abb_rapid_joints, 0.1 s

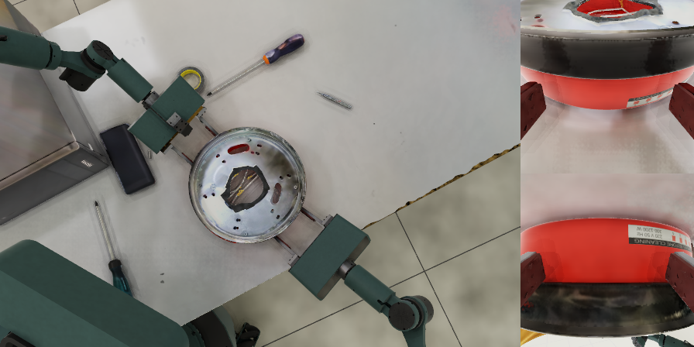R joints 143 -67 46 84 -97 45 113, 338 -128 41, 18 85 -50, -98 21 0, 72. L joints -27 64 56 -74 -26 -51 -35, 392 121 38, -18 -88 -44, -98 21 0, 72. Camera 277 -83 986, 13 7 -99, 49 -87 0
T_ROB_R: MoveAbsJ [143.2,-67.1,46.5,84.0,-97.3,45.4,112.9], vmax, fine, tool0;
T_ROB_R: g_MoveTo 72.0;
T_ROB_L: MoveAbsJ [-27.1,64.4,55.7,-73.9,-26.5,-51.3,-35.2], vmax, fine, tool0;
T_ROB_L: g_MoveTo 72.5;

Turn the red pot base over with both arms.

T_ROB_R: MoveAbsJ [143.6,-67.7,45.9,83.8,-98.3,44.9,113.8], vmax, fine, tool0;
T_ROB_R: g_MoveTo 71.8;
T_ROB_L: MoveAbsJ [-26.7,65.1,55.3,-73.8,-26.8,-50.5,-35.0], vmax, fine, tool0;
